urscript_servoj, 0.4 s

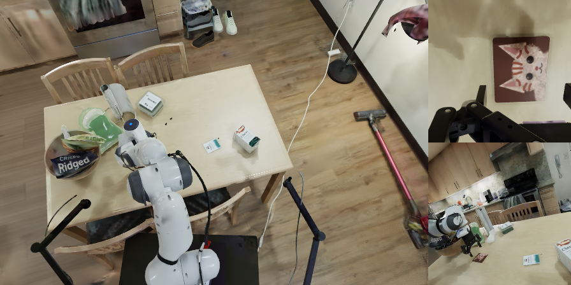R joints 12 43 11 -104 -14 145 113, 593 258 60, 1 1 -100, 99 15 1, 88. Camera -102 -100 1589, 46 0 -89, 0 -100 1
servoj([0.2136, 0.7424, 0.1989, -1.8094, -0.2523, 2.5387, 1.9640])
rq_move(2)

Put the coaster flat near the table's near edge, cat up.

servoj([0.2373, 0.7881, 0.1819, -1.7474, -0.2604, 2.5149, 1.9783])
rq_move(1)
